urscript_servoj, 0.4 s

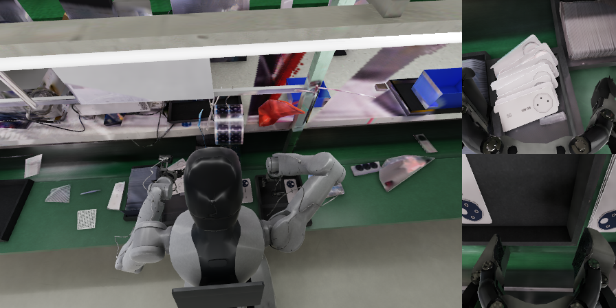R joints 39 -49 -71 -104 -128 -27 -30, 371 -308 115, 1 0 -100, 2 100 0, 88. L joints 89 -59 -82 -127 63 17 -56, 458 246 230, 81 -11 -57, -13 -99 0, 120. Camera -179 -50 1368, 53 -2 -85, -7 -100 -2
servoj([0.6803, -0.8549, -1.2317, -1.8170, -2.2400, -0.4722, -0.5253]) # right
rq_move(69) # right
servoj([1.5453, -1.0278, -1.4246, -2.2099, 1.1079, 0.2975, -0.9693]) # left
rq_move(0) # left

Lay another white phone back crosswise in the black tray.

servoj([0.4581, -1.0574, -0.9535, -1.7606, -2.0635, -0.6726, -0.4226]) # right
rq_move(67) # right
